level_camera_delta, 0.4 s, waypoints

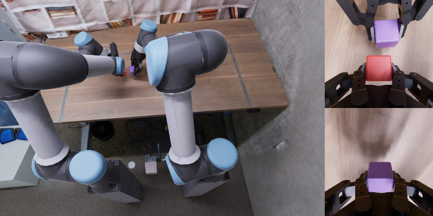R -185 869 725, -39 91 -14, 34 0 -94, 39. L -259 871 719, 41 91 10, 25 -1 -97, 39. Camera 946, -2 88 48, 100 2 0

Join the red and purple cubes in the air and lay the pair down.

R488502512499510502461 L500500500500500500461
